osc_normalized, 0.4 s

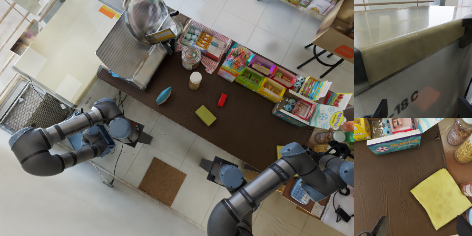R 251 -619 333, 25 -8 -96, -29 -96 0, 87. L 51 726 -119, 77 54 -35, 57 -82 0, 88. Camera 12 -10 1330, 15 6 -99, 39 -92 0

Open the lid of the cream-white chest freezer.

[0.000, 0.000, 0.000, 0.000, 0.000, 0.000, -1.00, -0.001, -0.002, 0.002, 0.001, 0.004, 0.000, -1.00]
